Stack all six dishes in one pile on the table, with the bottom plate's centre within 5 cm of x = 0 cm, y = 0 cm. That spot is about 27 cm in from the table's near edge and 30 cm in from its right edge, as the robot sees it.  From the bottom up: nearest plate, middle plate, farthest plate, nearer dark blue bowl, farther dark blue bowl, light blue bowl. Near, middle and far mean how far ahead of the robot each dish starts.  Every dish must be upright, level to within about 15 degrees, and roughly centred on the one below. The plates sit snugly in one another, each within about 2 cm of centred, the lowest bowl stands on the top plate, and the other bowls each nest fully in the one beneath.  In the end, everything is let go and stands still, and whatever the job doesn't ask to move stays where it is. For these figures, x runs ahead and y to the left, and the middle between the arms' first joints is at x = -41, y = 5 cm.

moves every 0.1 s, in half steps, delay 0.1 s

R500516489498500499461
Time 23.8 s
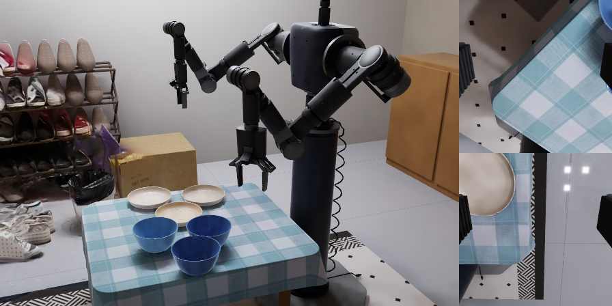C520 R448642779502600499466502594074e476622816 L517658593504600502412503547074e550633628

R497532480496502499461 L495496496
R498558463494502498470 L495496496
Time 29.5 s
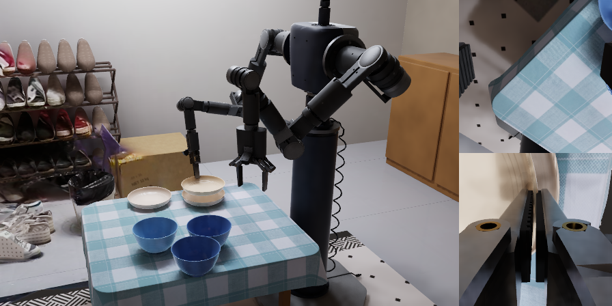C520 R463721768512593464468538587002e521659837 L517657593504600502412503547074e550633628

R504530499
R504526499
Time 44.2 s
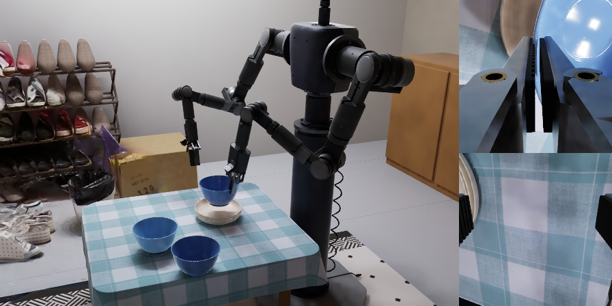C520 R462705758513593465468538587073e512654835 L502703690485597519438475574003e581659646

Le494498487
hold
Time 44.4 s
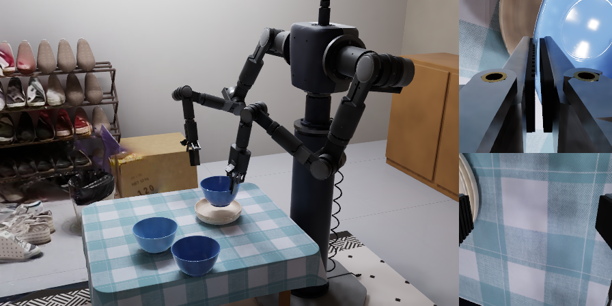C520 R462705758513593465468538587073e512654835 L503704691485597519438476574003e581659645

hold
hold
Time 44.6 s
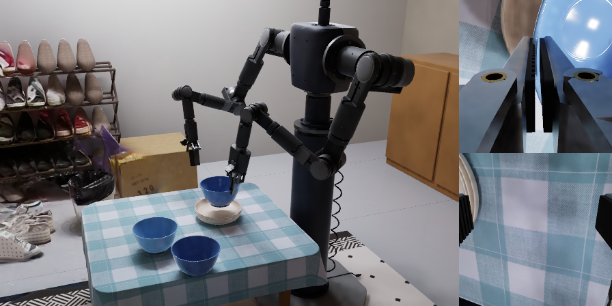C520 R462705758513593465468538587073e512654835 L503704690485597519438476574003e581659644

L496514501
L489528500
L492536499e493498468
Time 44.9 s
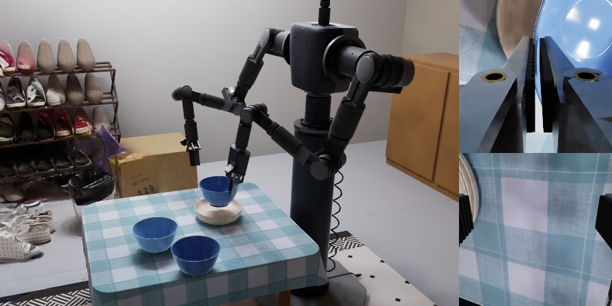C520 R462705758513593465468538587073e512654835 L501706691484597520438475574003e580659643

L496540499e493498461
L499534491
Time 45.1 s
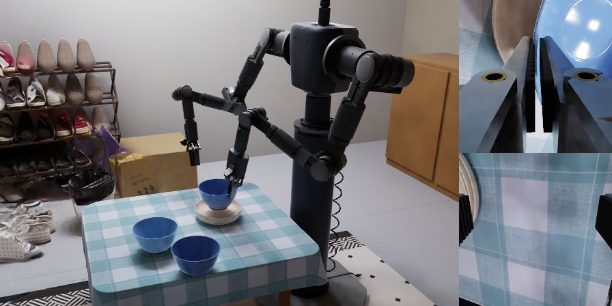C520 R462705758513593465468538587073e512654835 L501709691484597520438475574003e580659641

L502526494
L501514498500500500533
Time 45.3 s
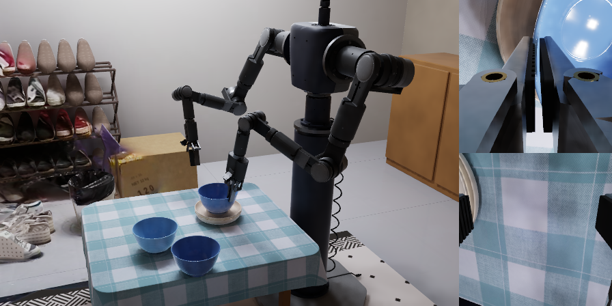C520 R462705758513593465468538587073e512654835 L500712691484597519438475574003e580659639

L501504498500500500533e492496482
L500502500498500499526e490494481
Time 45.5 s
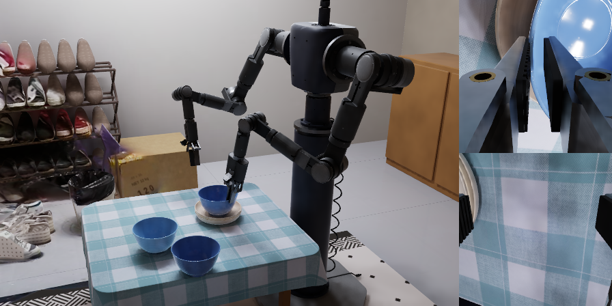C520 R462705758513593465468538587073e512654835 L501713691485597520438475574018e580659638

L498500495498500499508
hold
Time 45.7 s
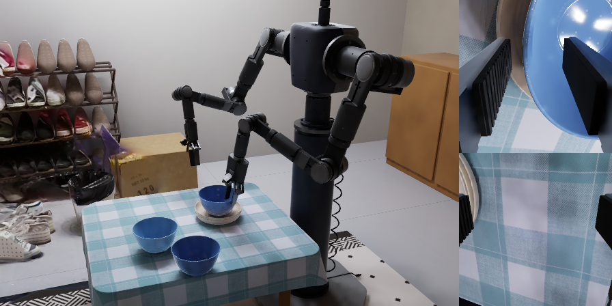C520 R462705758513593465468538587073e512654835 L501713691485597519438475574033e580659637

hold
hold
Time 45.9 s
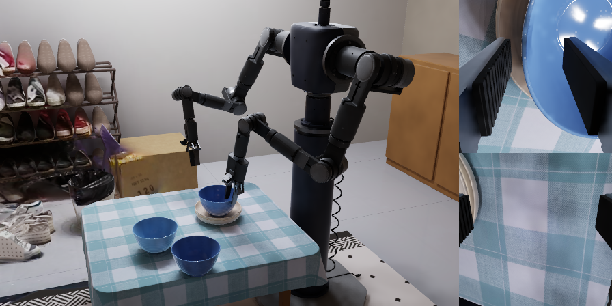C520 R462705758513593465468538587073e512654835 L501713691485597519438475574033e579659636

L503480497
L507460492
L502450460
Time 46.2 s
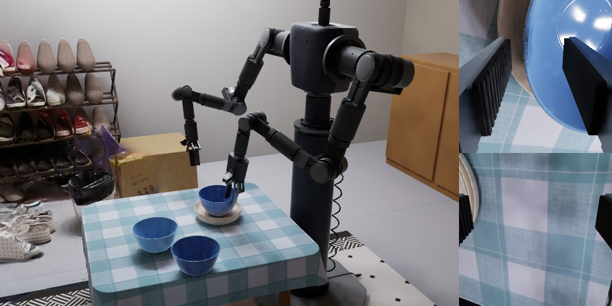C520 R462705758513593465468538587073e512654835 L501711690485597519438476574033e579658636

L495446430
L484468396
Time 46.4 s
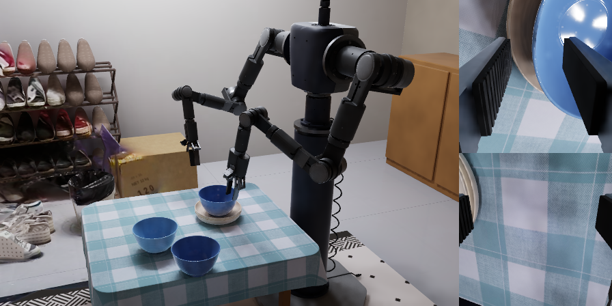C520 R462705758513593465468538587073e512654835 L502705686485597520438475574033e578658633

L478490379e502488413
L479500369e506486413
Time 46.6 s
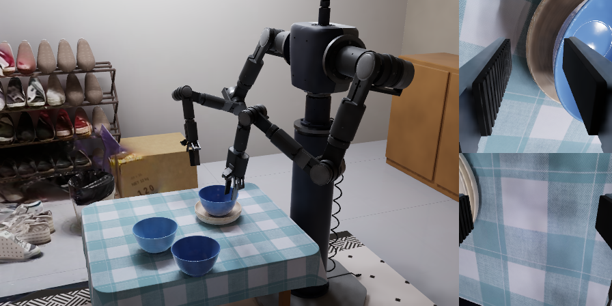C520 R462705758513593465468538587073e512654835 L500703675485597520438475574033e578657627

L477500362
L478500367
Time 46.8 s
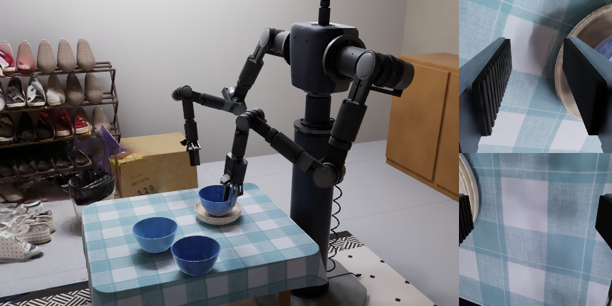C520 R462705758513593465468538587073e512654835 L498703658485597520438475575033e579655616

L478500367
L480500367
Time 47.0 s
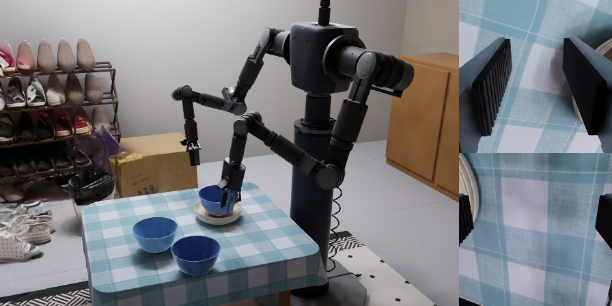C520 R462705758513593465468538587073e512654835 L496703645485597520438475575033e579653608

L481498365e505480451
L481498365e503478456
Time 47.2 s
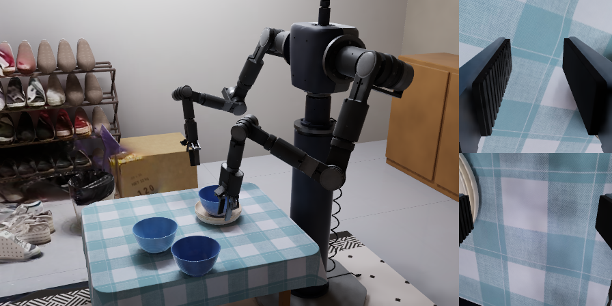C520 R462705758513593465468538587073e512654835 L494703634485597520438475575033e580651603

L479498371
L479498369
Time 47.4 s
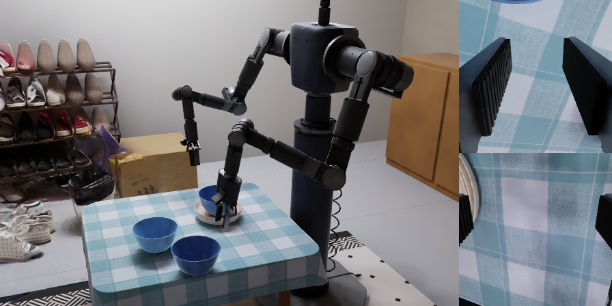C520 R462705758513593465468538587073e512654835 L492703621485597520438475575033e580649599

L480498367
L479514382
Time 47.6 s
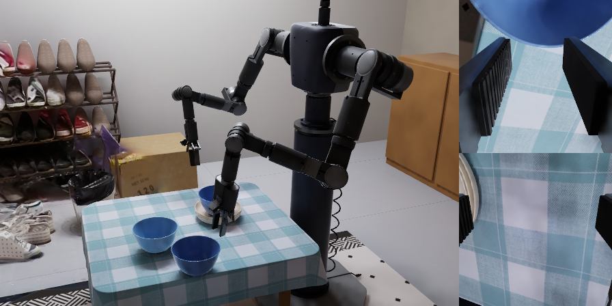C520 R462705758513593465468538587073e512654835 L490703608485597520438475575033e579645593

L479528399e487474478
L486536444e490492498
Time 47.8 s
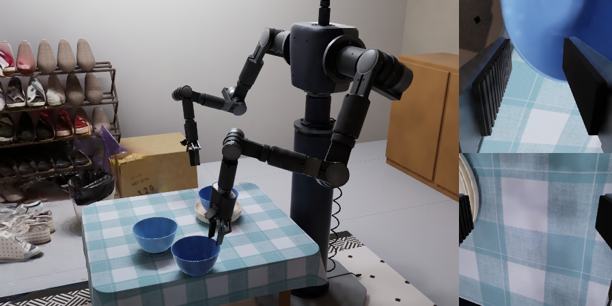C520 R462705758513593465468538587073e512654835 L487705596485597520438475575033e578641589

L490538486
L498524499
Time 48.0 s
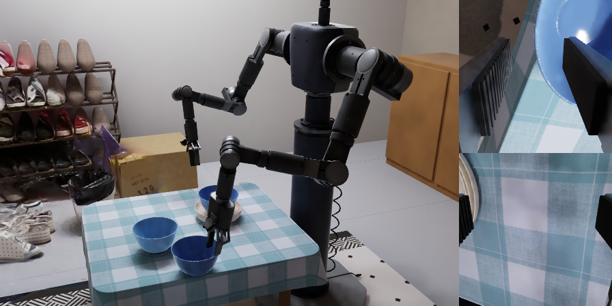C520 R462705758513593465468538587073e512654835 L486709590485597519437476574033e578640588

L501506503
hold
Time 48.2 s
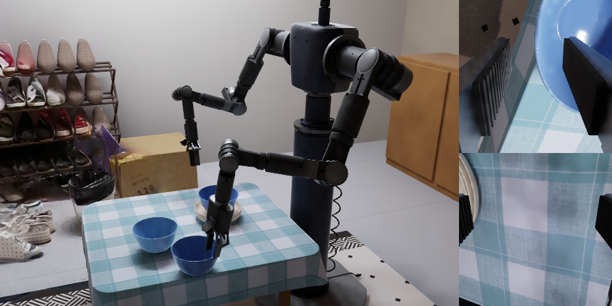C520 R462705758513593465468538587073e512654835 L486711590485597519437475574033e577641589

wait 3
L496520505
L492540510
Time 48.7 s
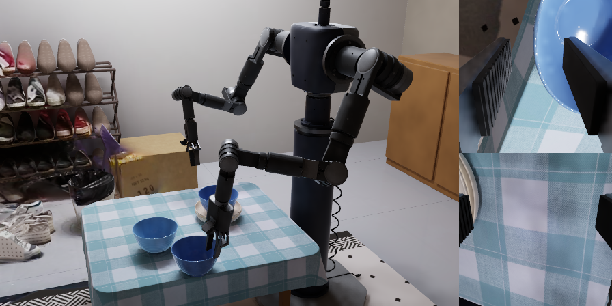C520 R462705758513593465468538587073e512654835 L485711591485597519437475574033e577641589

L496542511
L497534509
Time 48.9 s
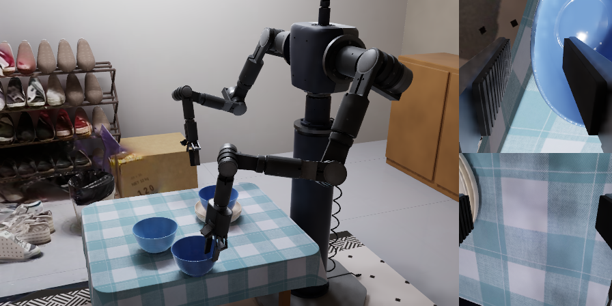C520 R462705758513593465468538587073e512654835 L484715592485597519437475574033e577641590

L498518506500500500467
L501508503500500500467
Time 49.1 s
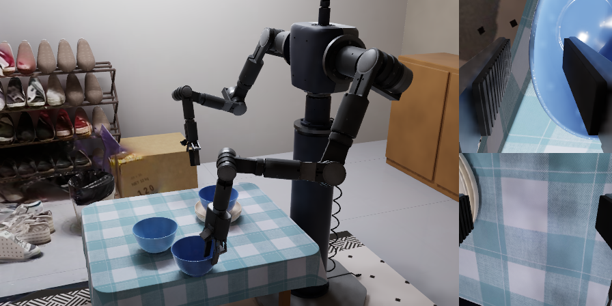C520 R462705758513593465468538587073e512654835 L484718592485597519437475574027e577642591

L502502501500500500478
L500500500
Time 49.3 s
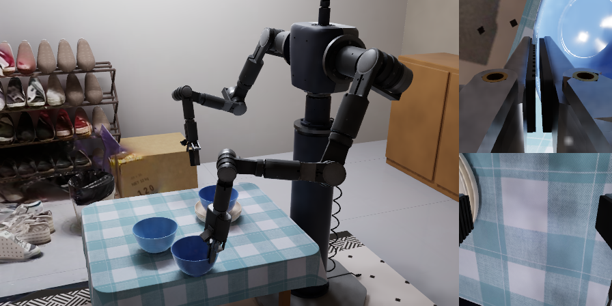C520 R462705758513593465468538587073e512654835 L484719593485597519437475574002e577642591

hold
hold
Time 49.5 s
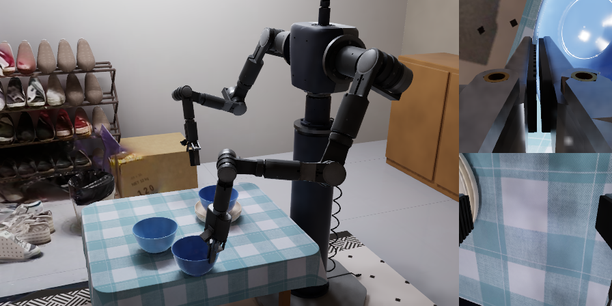C520 R462705758513593465468538587073e512654835 L484719593485597519437475574002e577642591

L501480504
L502460507
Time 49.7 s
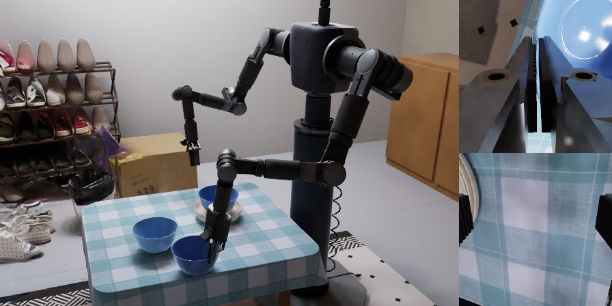C520 R462705758513593465468538587073e512654835 L484719593485597519437475574002e577642591

L503444537500502500499
L507434569499504502499
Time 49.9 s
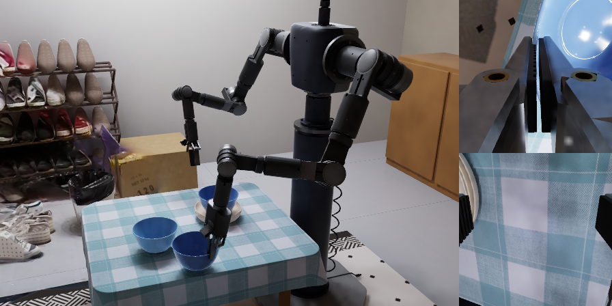C520 R462705758513593465468538587073e512654835 L485714595485597519437476574002e577642592

L511440598499506502499
L514450615502506501499
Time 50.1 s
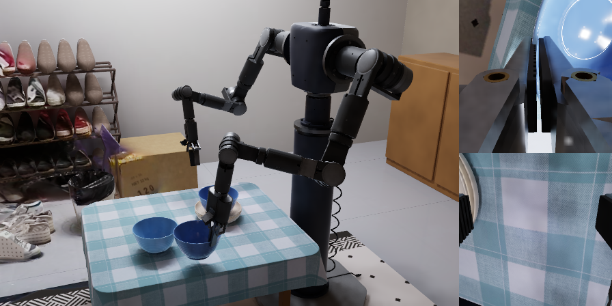C520 R462705758513593465468538587073e512654835 L486707603485597519438476575002e577643593

L515458622502508501499
L513460624501508503499e484528573
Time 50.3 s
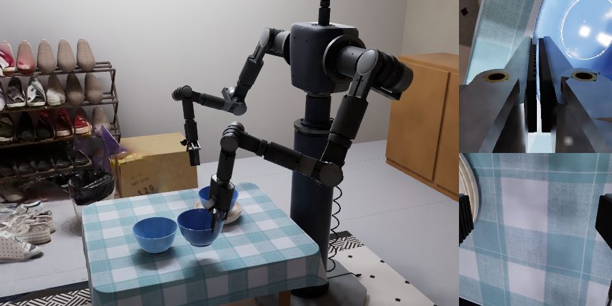C520 R462705758513593465468538587073e512654835 L487702615485597520440476576002e576646598

L515460624502508501499e482526581
L516458631502506501499
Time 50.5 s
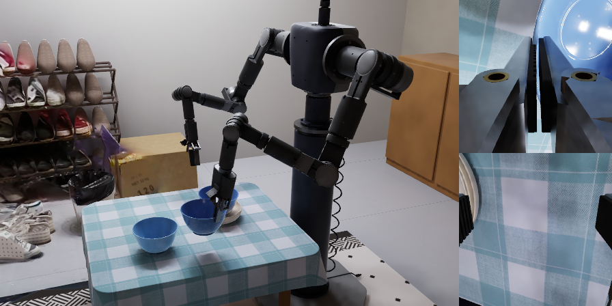C520 R462705758513593465468538587073e512654835 L489697627486597520442476578002e574648605

L515458629500508500499
L515460629502510501499
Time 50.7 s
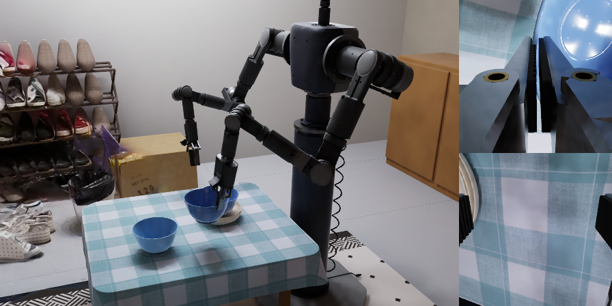C520 R462705758513593465468538587073e512654835 L491693640486597520443476579002e572650613

L514458626502508501499
L516458627502508501499
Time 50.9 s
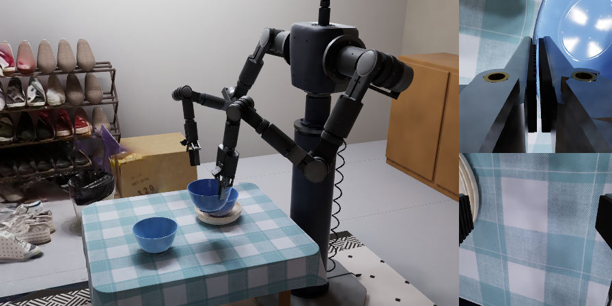C520 R462705758513593465468538587073e512654835 L493689653487597520445476580002e569650620

L514460626501508503499
L516464627501508503499e469486550
